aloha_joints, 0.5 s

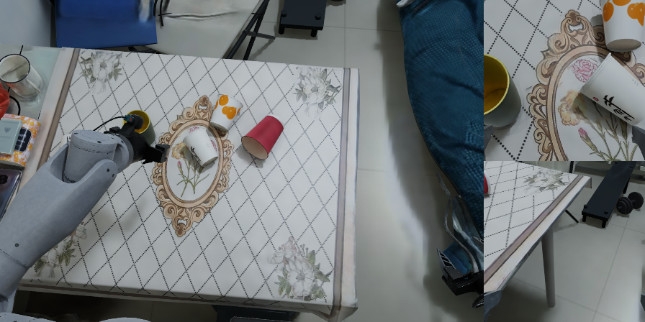R joints 6 50 -32 -121 52 6 33, 258 -404 209, 78 29 -55, 36 -93 2, 81. L joints 69 -15 -59 -111 -91 52 19, 449 291 188, 52 -17 -84, -28 -96 2, 83. Camera 92 44 1095, 34 3 -94, 8 -100 0
[1.206, -0.259, -1.036, -1.944, -1.586, 0.903, 0.335, 1.00, 0.099, 0.875, -0.554, -2.106, 0.900, 0.101, 0.578, 0.98]

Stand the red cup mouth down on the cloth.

[1.039, -0.454, -0.923, -1.920, -1.668, 1.014, 0.557, 1.00, 0.099, 0.875, -0.554, -2.106, 0.900, 0.101, 0.578, 0.98]
